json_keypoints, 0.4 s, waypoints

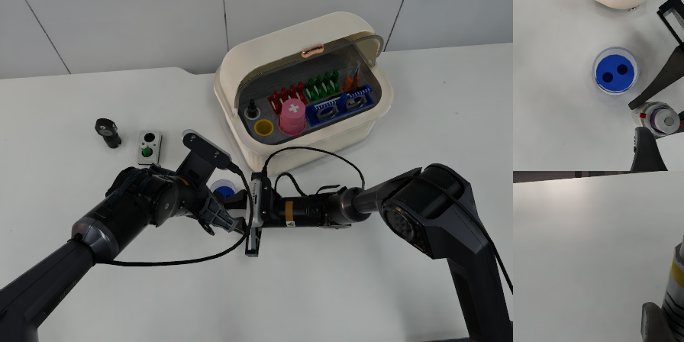R 317 83 81, 17 95 -27, 98 -18 -1, 29. L 310 95 190, 35 -27 -90, -67 -74 -3, 36. Camera 9 43 896, 43 -5 -90, -11 -99 0
{"right": {"points": [297.1, -31.2, 112.9, 293.4, 87.0, 81.1, 341.5, 78.3, 80.7]}, "left": {"points": [267.9, 127.6, 297.5, 291.0, 73.9, 189.0, 328.1, 115.4, 190.7]}}

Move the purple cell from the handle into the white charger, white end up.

{"right": {"points": [297.1, -31.2, 112.8, 298.4, 86.0, 80.8, 336.5, 79.1, 80.6]}, "left": {"points": [265.3, 128.2, 299.4, 285.2, 75.2, 190.0, 322.5, 116.1, 191.0]}}
